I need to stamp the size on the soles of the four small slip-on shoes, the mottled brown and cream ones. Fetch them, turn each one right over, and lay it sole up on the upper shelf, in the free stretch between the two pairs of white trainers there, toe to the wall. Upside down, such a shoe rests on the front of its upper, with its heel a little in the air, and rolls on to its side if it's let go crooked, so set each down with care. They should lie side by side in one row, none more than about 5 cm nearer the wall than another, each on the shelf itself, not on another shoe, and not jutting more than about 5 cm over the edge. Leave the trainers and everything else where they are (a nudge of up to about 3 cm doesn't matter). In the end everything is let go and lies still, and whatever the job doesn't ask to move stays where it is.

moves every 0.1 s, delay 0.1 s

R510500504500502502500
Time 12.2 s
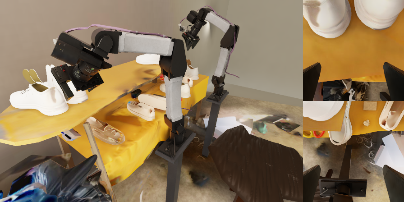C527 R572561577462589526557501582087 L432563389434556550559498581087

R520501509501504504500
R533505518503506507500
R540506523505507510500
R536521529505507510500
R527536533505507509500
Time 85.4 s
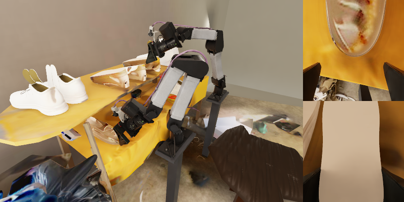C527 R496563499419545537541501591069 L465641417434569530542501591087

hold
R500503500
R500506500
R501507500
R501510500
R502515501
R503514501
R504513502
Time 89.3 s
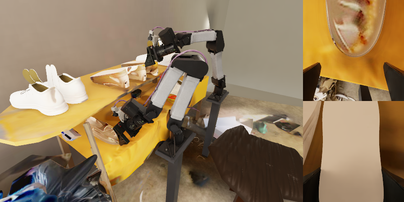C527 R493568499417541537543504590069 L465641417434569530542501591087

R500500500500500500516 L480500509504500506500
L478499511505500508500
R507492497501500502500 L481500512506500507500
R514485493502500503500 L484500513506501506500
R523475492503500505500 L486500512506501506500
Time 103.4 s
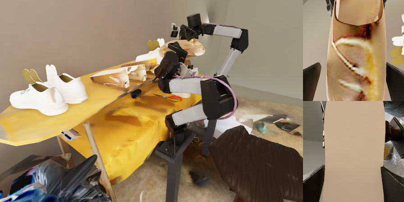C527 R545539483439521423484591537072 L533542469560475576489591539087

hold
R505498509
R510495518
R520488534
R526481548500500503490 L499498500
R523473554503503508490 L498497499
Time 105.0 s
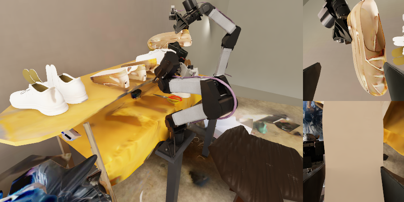C527 R532531513420550466507564577072 L533541469560474576488591540087

R460496542537525505490
R463504538536524503490
R465511534535523500490
R470520528531519498490
R474524524527516497490
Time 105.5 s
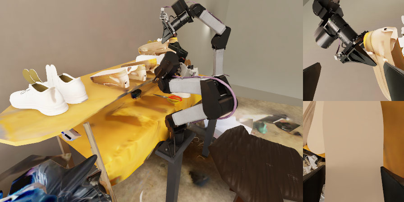C527 R516543519422563507529526592072 L533542469561475575489591539087

R480524519521513498490
R484525514517510498490
R486522515512507500490
R486518517509505502490
R490509518506504503490
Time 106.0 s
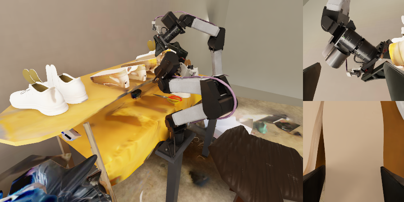C527 R508560521430567526539504592072 L533542469561475575489591539087

R494502517505504504490
R496491515504503506490
R499487515504503505490
R502485514504503505490
R502484514503503505490
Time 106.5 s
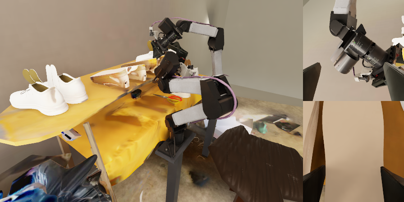C527 R506566521431566528539502592072 L533542469561475575489591539087

R502484514503503505490
R502484514503503504490
R502484513503503504490
R502485512503502504490
R502485506502501504490
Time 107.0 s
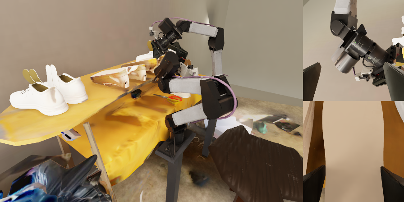C527 R506566523431566531541500591072 L533542469561475575489591539087

R501487501500500504490
R500492499500500503490
R498496498
R498500498
R498500498
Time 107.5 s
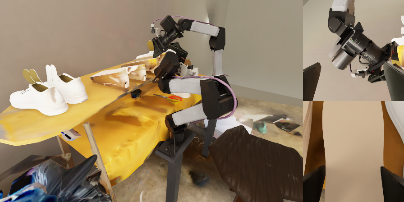C527 R506562525429563532542500591072 L533542469561475575489591539087

R498500498
R499500498
R499500498
R499500498
hold
R499503500
R499506500
R500507500
R503512500
R504513500
R504511500
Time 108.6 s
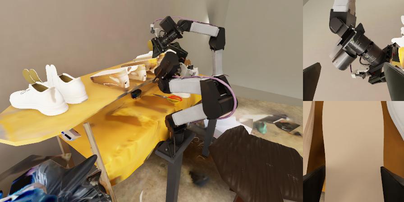C527 R505563525428562532542501591072 L533542469561475575489591539087

R505509500
R505508500
R505507500
R505509500
R505510500
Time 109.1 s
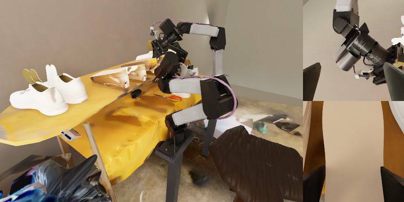C527 R505566525428562532542501591072 L533542469561475575489591539087

R505508501
R505509501
R505510501
R505511500
R505513500
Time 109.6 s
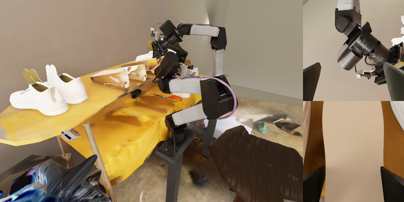C527 R505567525427561532542502591072 L533542469561475575489591539087

R505516500500500497490
R505516500500500497490
R504518500500500496490
R504521500500500495490
R504521500500500495490
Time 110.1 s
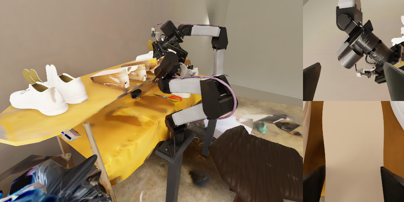C527 R505568525426560532542503591072 L533542469561475575489591539087

R504524500500500495490
R504526500500500494490
R500500500500500500490
hold
hold
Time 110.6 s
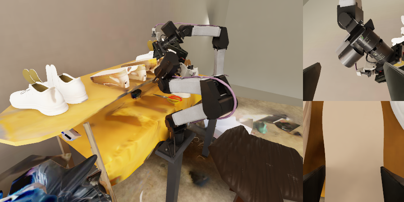C527 R505568525425558532542504591072 L533542469561475576489591539087

hold
R500501500500500500516
R500501500500500500516
R500501500500500500514
hold
R500502499
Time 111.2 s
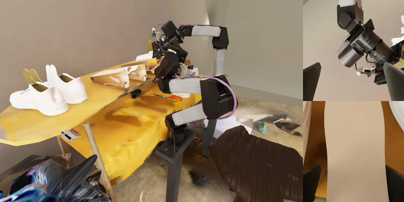C527 R505568525425558532542504591086 L533542469561475576489591539087

R500502499
R500502499
R501502500
R501502500
R506496497
R512490494
R519482492
R521474489
R522469488
R522470489
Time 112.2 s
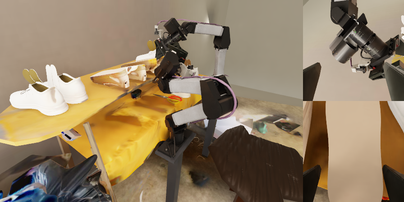C527 R511563523426559532541502591086 L533542469561475576489591539087

R522473490
R521475489
R523477485
R526479482
R527481480499502501500
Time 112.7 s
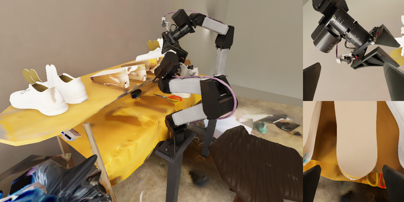C527 R521552518425559531540502592086 L533542469561475576489591539087

R527482481499503502500
R521485485499504502500
R517489489499504502500
R509494495499504502500
R504498498499503501500
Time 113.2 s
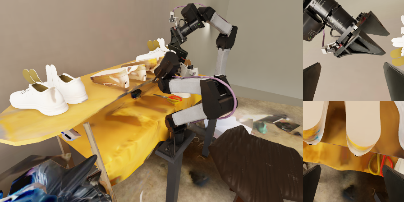C527 R530546510425558531540503592086 L533542469561475576489591539087

R502500500
R502501500
R502501500
R502501500
hold
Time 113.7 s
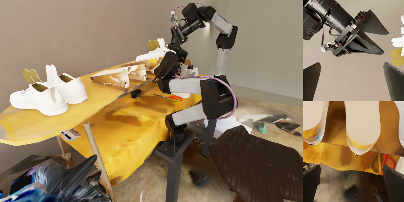C527 R531546510425558532541504591086 L533542469561475576489591539087

hold
hold
hold
hold
hold
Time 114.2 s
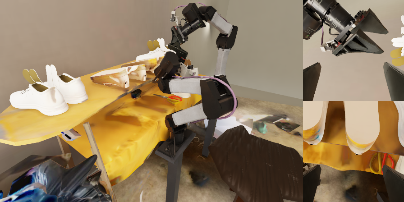C527 R531545510425558532542504591086 L533542469561475576489591539087

hold
hold
hold
hold
hold
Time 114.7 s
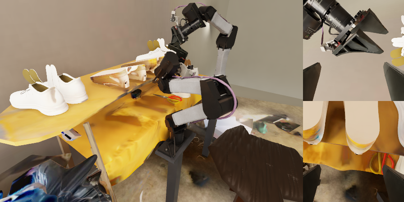C527 R531545510425558532542504591086 L533542469561475576489591539087

hold
hold
hold
hold
hold
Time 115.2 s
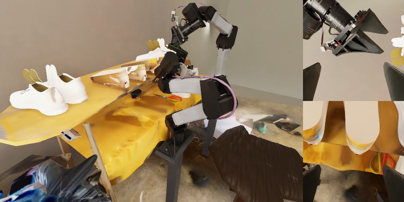C527 R531545510425558532542504591086 L533542469561475576489591539087

done
